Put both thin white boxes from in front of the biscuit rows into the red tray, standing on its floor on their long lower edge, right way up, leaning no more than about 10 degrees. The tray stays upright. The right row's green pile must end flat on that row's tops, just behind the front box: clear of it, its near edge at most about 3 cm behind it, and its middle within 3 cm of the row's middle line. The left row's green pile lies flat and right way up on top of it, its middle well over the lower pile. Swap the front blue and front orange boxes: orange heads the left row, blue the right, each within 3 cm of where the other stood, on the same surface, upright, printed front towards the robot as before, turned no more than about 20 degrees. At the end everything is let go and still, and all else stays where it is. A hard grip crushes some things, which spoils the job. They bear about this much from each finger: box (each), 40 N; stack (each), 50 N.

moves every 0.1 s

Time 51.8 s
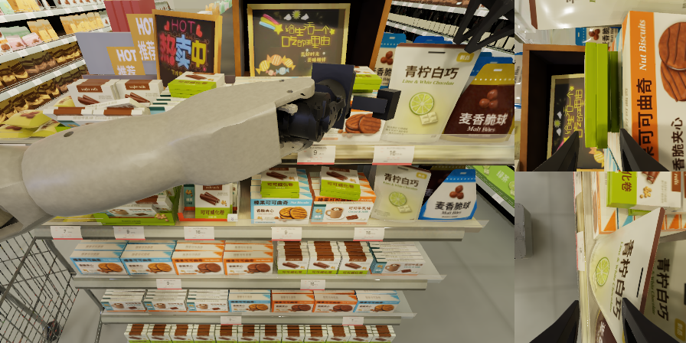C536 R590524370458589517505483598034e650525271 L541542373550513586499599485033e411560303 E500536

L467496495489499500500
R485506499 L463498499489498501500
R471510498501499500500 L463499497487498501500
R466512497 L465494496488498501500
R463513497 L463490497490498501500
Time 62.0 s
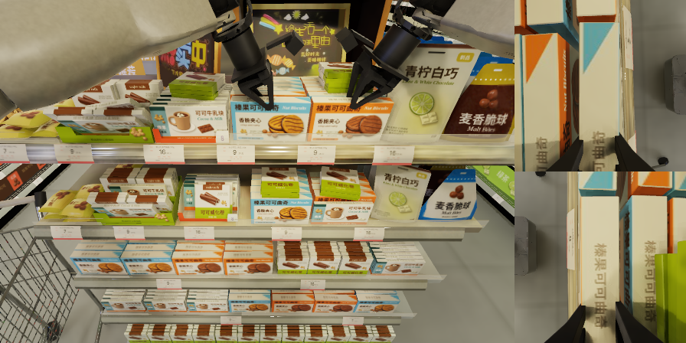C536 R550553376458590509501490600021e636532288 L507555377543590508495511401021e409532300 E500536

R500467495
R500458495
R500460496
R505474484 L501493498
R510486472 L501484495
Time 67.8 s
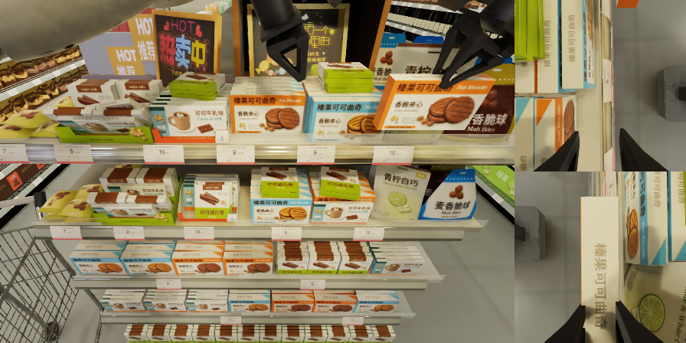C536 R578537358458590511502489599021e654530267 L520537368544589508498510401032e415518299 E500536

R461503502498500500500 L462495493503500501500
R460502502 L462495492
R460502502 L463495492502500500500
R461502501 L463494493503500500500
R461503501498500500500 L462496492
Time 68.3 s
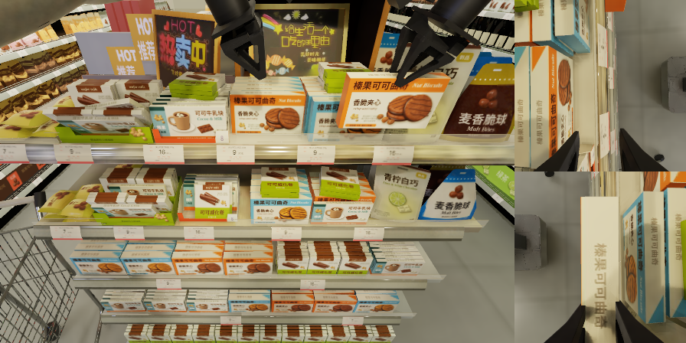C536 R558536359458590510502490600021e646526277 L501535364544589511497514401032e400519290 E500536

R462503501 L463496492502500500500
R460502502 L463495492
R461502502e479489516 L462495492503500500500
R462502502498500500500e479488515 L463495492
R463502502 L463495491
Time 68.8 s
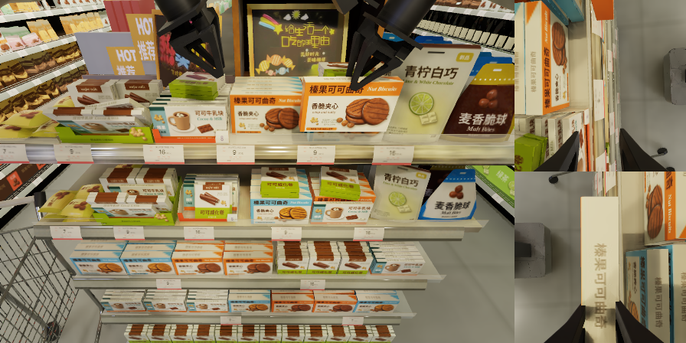C536 R539538360458591507502493600021e636523285 L483533360544589513496517401032e388521280 E500536

R461498503 L463495492502500500500
R461500502 L464496492503500500500e479512482
R461504503498500500500 L463496492e480513481
R462507505 L463497492502500500500
R465509506 L466498493
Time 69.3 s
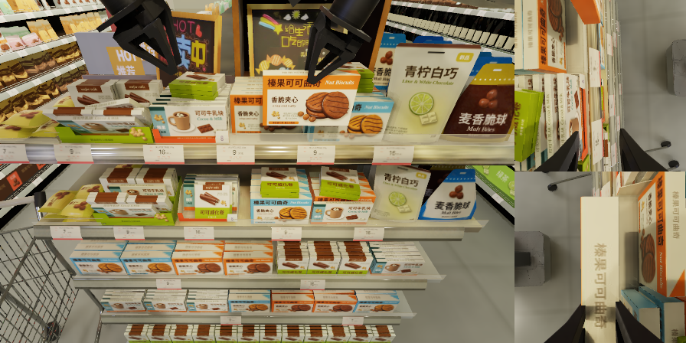C536 R523536362458590507503493600021e625520292 L467530357544588516495520402032e379525272 E500536

R476507502e484495507 L478499495
R482506503e488494505 L491498498
R485503505
R484501506
R485504503
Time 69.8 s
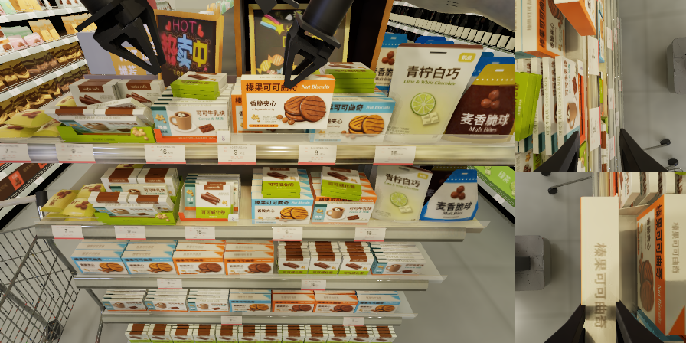C536 R511537364458591506501494600021e617516297 L460528355544588517497521402032e376524267 E500536

R487505501
R491504502
R492505503
R492505503
R492504502e494497501
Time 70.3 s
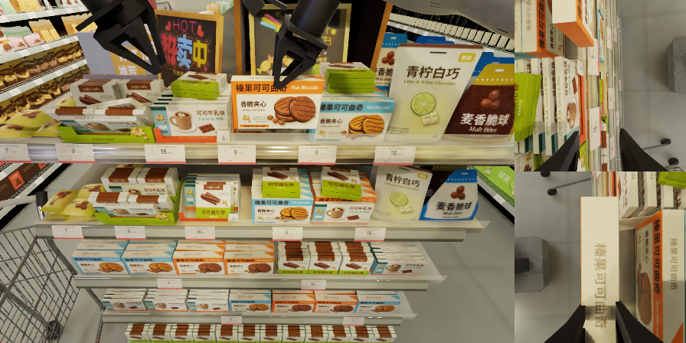C536 R507538365458590506501494600021e614516299 L460528355544588517497521402032e376524267 E500536

R492504501e495496500
R496504501
R498499500
hold
hold
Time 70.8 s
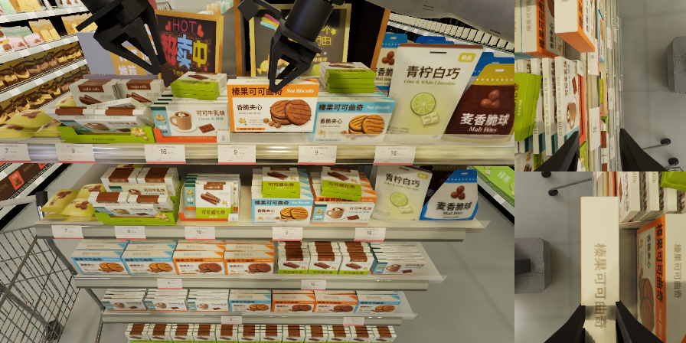C536 R506539365458591506502495600021e612515300 L460528355544588517497521402032e376524267 E500536

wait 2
R501502505499501501500
R502503510499501502500
R502505517
R501506521
R499510522
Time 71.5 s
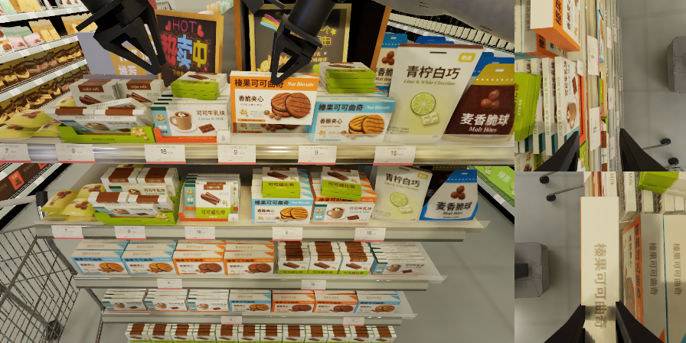C536 R506538372456589506503495600021e611516301 L460528355544588517497521402032e376524267 E500536

R498512521
R499523513
R500533507
R500530501
R502521501e503518504
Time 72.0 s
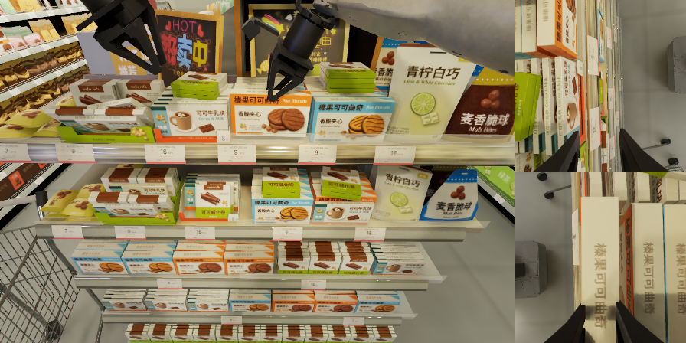C536 R505548377456590505502496600021e608521303 L460528355544588517497521402032e376524267 E500536

R502514501e502515503
R501509501
R502508501500500500514
R501505500500500500512
R501503500500500500507
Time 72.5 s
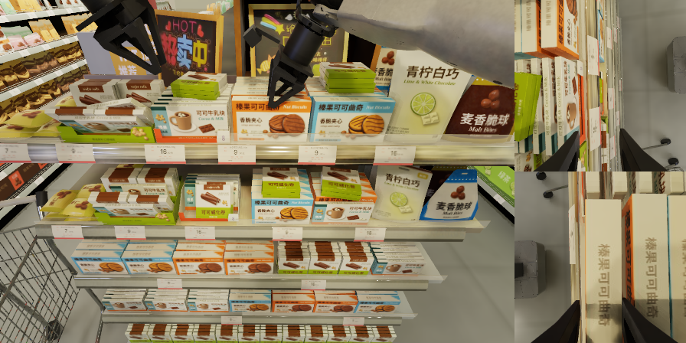C536 R506551378456590505502495600032e609524304 L460528355544588517497521402032e376524267 E500536

R500503500
R500503500
R500503500
R500497500
R500490500
R500487501
R500483502
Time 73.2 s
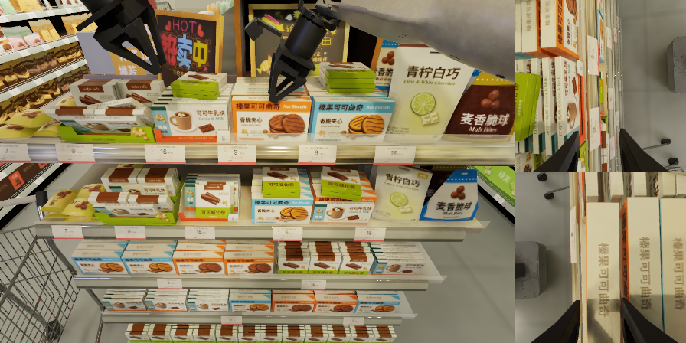C536 R506548378456589505502496600032e609523304 L460528355544588517497521402032e376524267 E500536

R504472491502500499500
R509463480503501499500
R516469472505501499500
R523479473507501500500
R525491475506502500500
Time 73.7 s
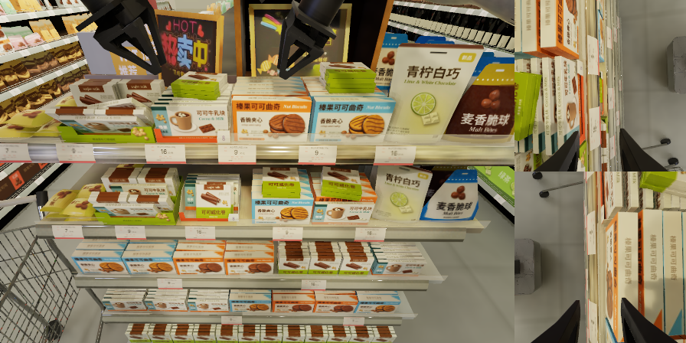C536 R511533367456589512502487599032e617516297 L460528355544588517497521402032e376524267 E500536

R519500485503502499500
R514501488502501499500
R510498487503500499500
R510498485
R510495490503501500500
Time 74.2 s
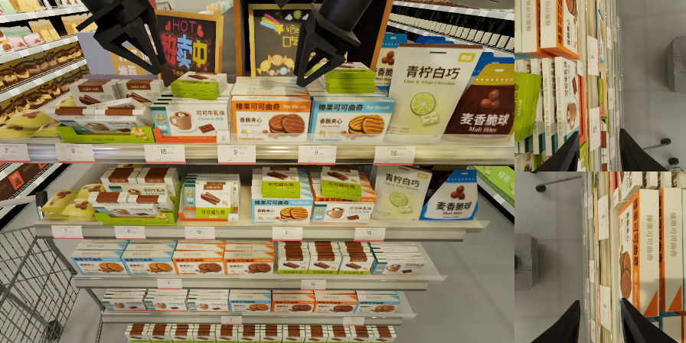C536 R517533360457589516502484599032e625516292 L460528355544588517497521402032e376524267 E500536

R509496493503502500500e511493489
R507499493e509492489
R505497493
R504496494502500500500
R505499494
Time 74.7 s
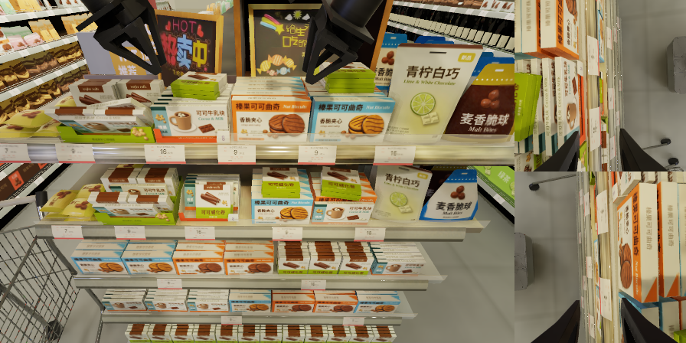C536 R520532357458589519504480598032e629514289 L460528355544588517497521402032e376524267 E500536

R506500494
R504500497
R502500499
Re501497497
Re501497497
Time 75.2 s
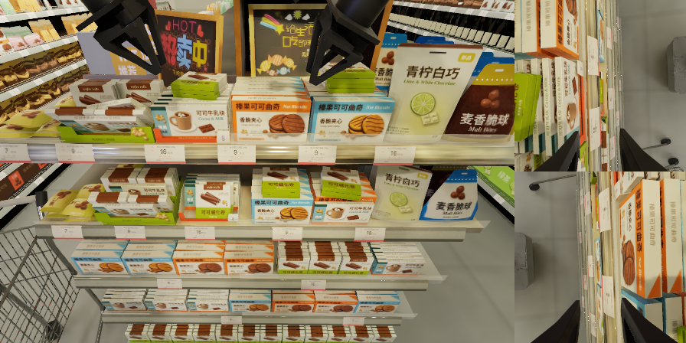C536 R521531356458589520504480598032e631514287 L460528355544588517497521402032e376524267 E500536

hold
hold
hold
hold
hold
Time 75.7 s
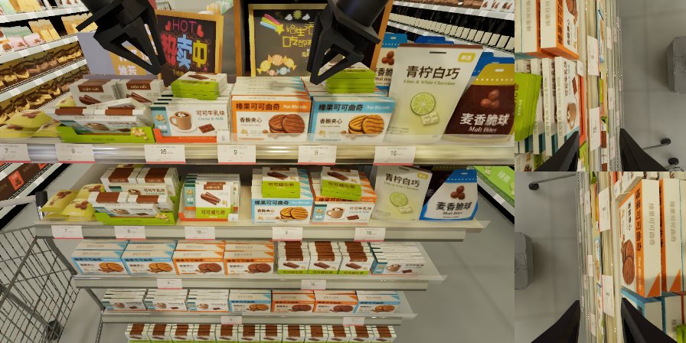C536 R522531356458589520504480598032e631513287 L460528355544588517497521402032e376524267 E500536

hold
hold
hold
hold
hold
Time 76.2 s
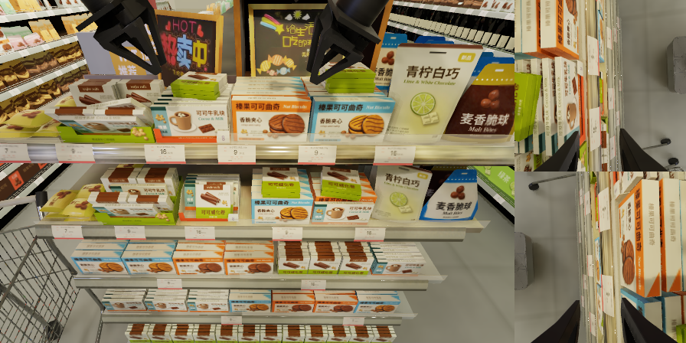C536 R522531356458589520504480598032e631513287 L460528355544588517497521402032e376524267 E500536

hold
hold
hold
hold
hold
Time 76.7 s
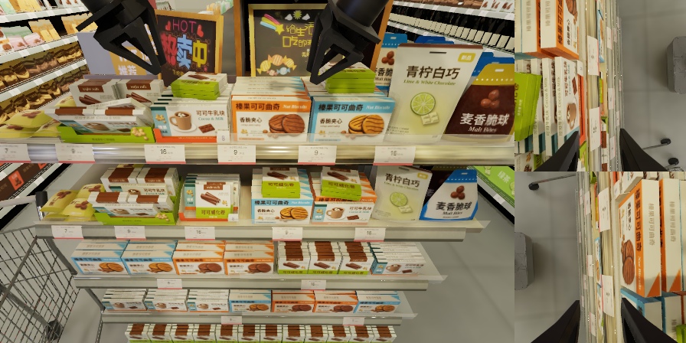C536 R522531356458589520504480598032e631513287 L460528355544588517497521402032e376524267 E500536

done
